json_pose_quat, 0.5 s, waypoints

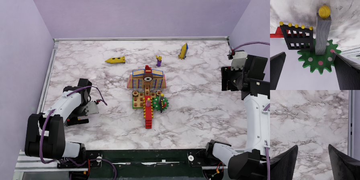R 280 -375 224, 70 -12 -70, 1 -99 17, 56. L 197 382 61, 3 43 -90, -95 -27 -16, 85. Camera -166 52 944, 50 -1 -87, -1 -100 0
{"right": {"position": [0.280, -0.375, 0.224], "rotation": [0.078, 0.922, 0.037, 0.377], "gripper": 0.056}, "left": {"position": [0.197, 0.382, 0.061], "rotation": [0.187, -0.788, 0.575, 0.116], "gripper": 0.085}}

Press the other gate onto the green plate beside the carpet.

{"left": {"position": [0.203, 0.391, 0.043], "rotation": [0.194, -0.786, 0.576, 0.114], "gripper": 0.086}}
